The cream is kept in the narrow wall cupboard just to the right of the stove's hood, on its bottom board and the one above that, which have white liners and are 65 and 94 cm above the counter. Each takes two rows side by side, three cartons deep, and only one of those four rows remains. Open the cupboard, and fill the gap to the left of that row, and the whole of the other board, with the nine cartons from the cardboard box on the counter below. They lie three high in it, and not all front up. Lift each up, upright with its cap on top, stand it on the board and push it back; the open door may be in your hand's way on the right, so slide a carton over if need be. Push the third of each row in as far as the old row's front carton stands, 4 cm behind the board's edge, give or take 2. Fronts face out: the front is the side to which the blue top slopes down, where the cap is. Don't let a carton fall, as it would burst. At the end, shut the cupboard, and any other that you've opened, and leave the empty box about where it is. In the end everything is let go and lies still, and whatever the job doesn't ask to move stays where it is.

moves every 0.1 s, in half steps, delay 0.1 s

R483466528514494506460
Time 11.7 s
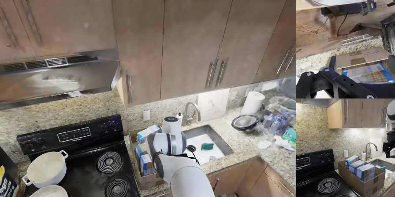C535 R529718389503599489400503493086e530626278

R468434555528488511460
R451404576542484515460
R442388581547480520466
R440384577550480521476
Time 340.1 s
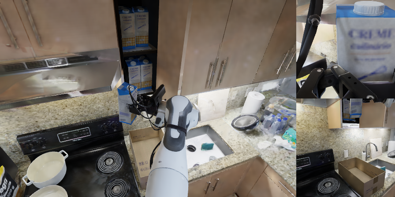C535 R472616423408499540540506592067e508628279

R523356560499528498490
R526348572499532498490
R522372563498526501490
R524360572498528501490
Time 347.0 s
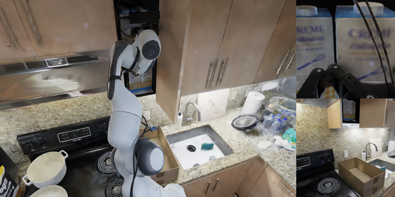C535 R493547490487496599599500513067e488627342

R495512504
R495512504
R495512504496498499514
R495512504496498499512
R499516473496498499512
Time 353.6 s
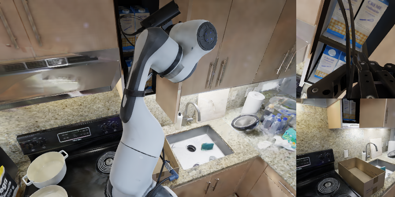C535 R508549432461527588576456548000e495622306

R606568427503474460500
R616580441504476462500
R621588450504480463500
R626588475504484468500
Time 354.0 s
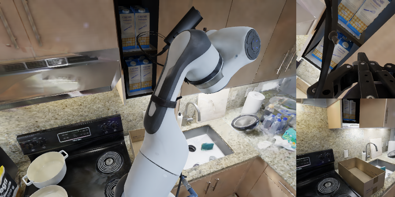C535 R526555418454529584560441553000e501621299

R630586497503486472500
R618574544498492480500
R608560582496494487500
R570552601493496490500
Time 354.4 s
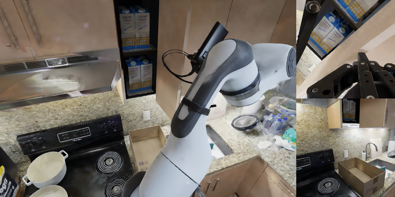C535 R545563417453529583553433553000e507620299

R540542605492498492500
R514530596493500491500
R499522585495504491500
R490520575496504493500
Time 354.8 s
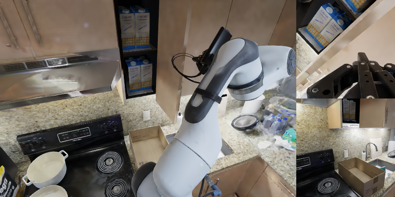C535 R549568427451531581551434556000e512617304

R488520568496504493500
R489522563496504493500
R491524563496506495500
R492526560496506495500
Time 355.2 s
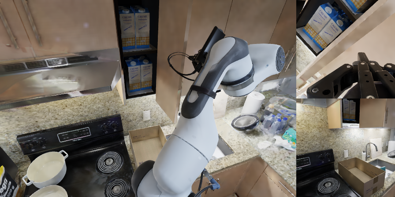C535 R546568432451531581550434556000e512617305

R489528557496506495500e508496508
R494528547495506495500e508498506
R499528540495504495500
R505526532495506495500
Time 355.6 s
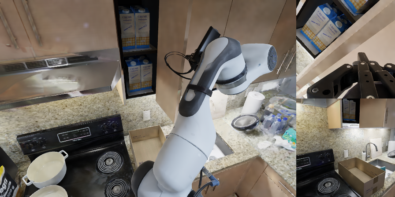C535 R544569435450531581550433556000e512617306

R509524531495506495500
R510524528494506493500
R508524529494506493500
R505520526495506495500
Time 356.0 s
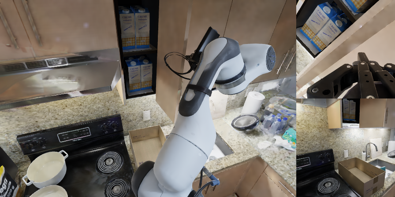C535 R545570437452532582550433556000e513617306

R502512520
R501506510
hold
hold
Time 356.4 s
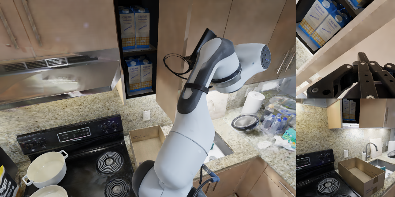C535 R545572440453534582549433556000e513616307

hold
hold
hold
hold
hold
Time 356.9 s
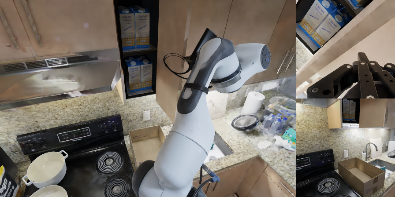C535 R545572440453534582550434556000e513617306

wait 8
R479502493
R460502484
R433502477
R413506472
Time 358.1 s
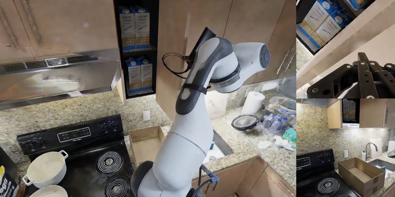C535 R541571438453534582549433556000e511617305

R433510477
R426512481501504502500
R422512487
R425514492501506502500
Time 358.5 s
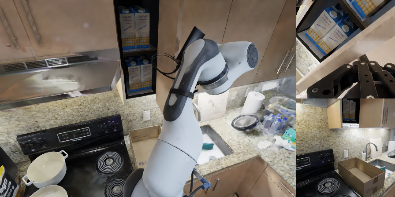C535 R530570435454534582549434556000e506619301

R416514496501506502500
R413512501501506502500
R420512504502506499500
R419512514502506499500
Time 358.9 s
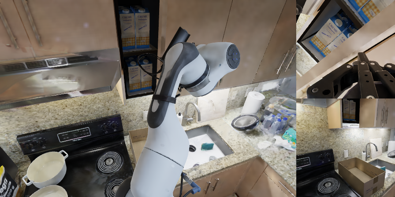C535 R516571435455535582550434556000e501622298

R419512523502506501500
R428510524501506502500e478512489
R429508534501506502500e485508498
R430506540501506502500
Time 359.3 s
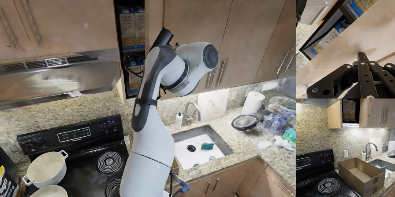C535 R504571439457535583551433554000e497624297

R435504541
R435500551
R438496561502504501500
R452494557
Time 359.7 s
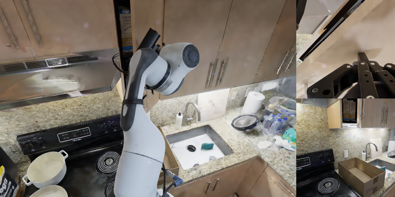C535 R493573445458535584552433553000e495624299

R458492564501504502500
R461488567
R467486569502504501500
R471484568
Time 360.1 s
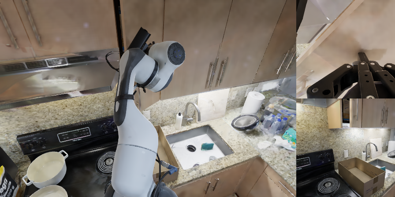C535 R486574454460535585553434552000e495623304

R478484562
R485484556502502501500
R488482547
R491482542
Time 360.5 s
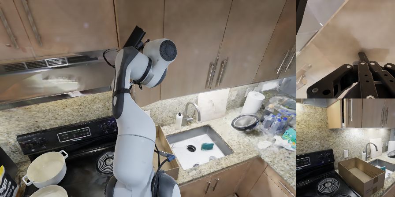C535 R483574462461535585554433552000e495621310

R493482529503502503500
R497484526
R496484522
R497486518
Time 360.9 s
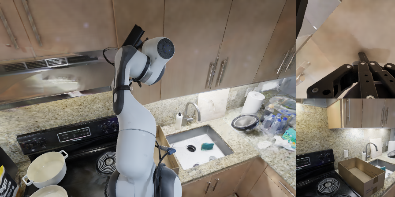C535 R482574466462535586554434551000e496620313

R497486518
R499486519
R499486519
R499486519
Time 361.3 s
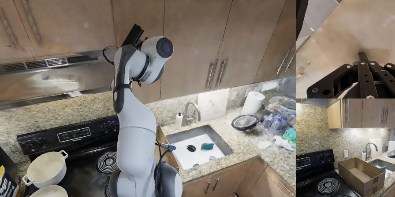C535 R481574468462535586554434551000e497620315

R499488517
R498488515
R499488511
R500488508
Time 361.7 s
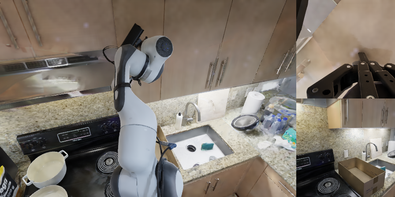C535 R481574469462535586554434551000e498620316

R500488508
R500488508
R500488508
R500490508
R498490507
R498492507
R498492507
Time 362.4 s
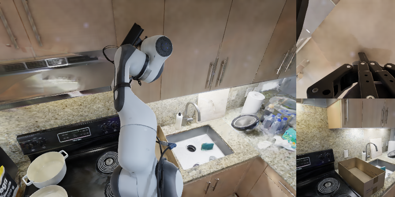C535 R481573469462534586555433551000e498620316

R509482481501500502540
R523472454501500502540
R537460423501500502540
R543458393498498501540
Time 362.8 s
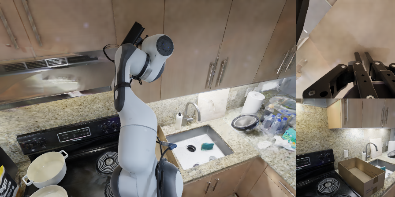C535 R485570467464533587555433549022e498620315

R533466389498496501540
R522474398499496502540
R507494428499494502540
R500510454497494503535
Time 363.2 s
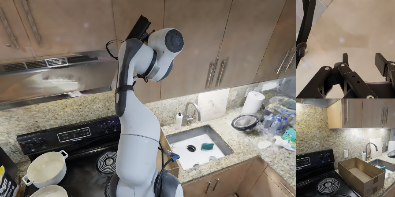C535 R490562455465533588555432548059e497621310

R496518470497494503526
R496518478497494503517
R496516478497494503507
R494514477497494503500
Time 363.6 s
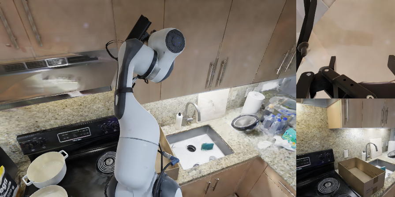C535 R490563454464533587556433548086e496621308

R496510478499494502500
R498506484
R500504492
R499504498
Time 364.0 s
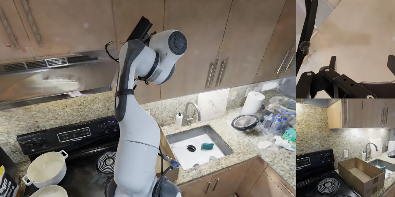C535 R490564451462533586556434550085e496622306

hold
hold
hold
hold
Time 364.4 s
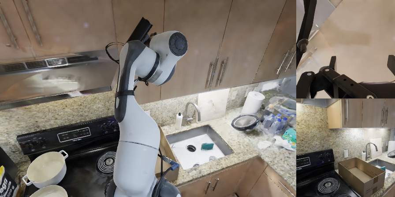C535 R490565451462534586555434550085e496622306

hold
hold
hold
hold
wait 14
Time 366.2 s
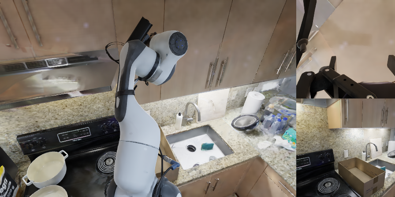C535 R490564451462534586555434551085e496622306

hold
hold
hold
hold
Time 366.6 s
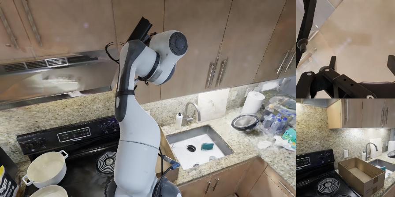C535 R490564451462534586555433551085e496622306

done
